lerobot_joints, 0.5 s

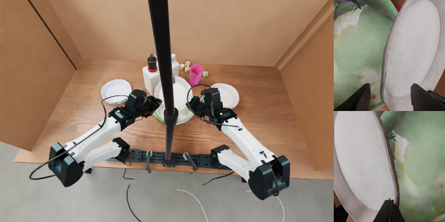R joints 27 53 37 -23 -16 57, 249 -79 196, 56 56 -61, -15 -66 -74, 3. L joints -35 48 33 -19 4 -71, 240 77 196, 65 -53 -55, 25 -54 81, 41. Camera -187 6 878, 49 3 -87, 7 -100 1
{"right_j1.pos": 26.9, "right_j2.pos": 52.5, "right_j3.pos": 37.2, "right_j4.pos": -22.8, "right_j5.pos": -15.5, "right_j6.pos": 57.3, "right_grip.pos": 3, "left_j1.pos": -35.0, "left_j2.pos": 47.7, "left_j3.pos": 33.2, "left_j4.pos": -18.8, "left_j5.pos": 4.2, "left_j6.pos": -71.4, "left_grip.pos": 44}

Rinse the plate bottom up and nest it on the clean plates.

{"right_j1.pos": 26.5, "right_j2.pos": 52.5, "right_j3.pos": 37.2, "right_j4.pos": -22.7, "right_j5.pos": -16.3, "right_j6.pos": 57.2, "right_grip.pos": 0, "left_j1.pos": -35.1, "left_j2.pos": 48.0, "left_j3.pos": 32.8, "left_j4.pos": -18.4, "left_j5.pos": 3.6, "left_j6.pos": -71.4, "left_grip.pos": 43}
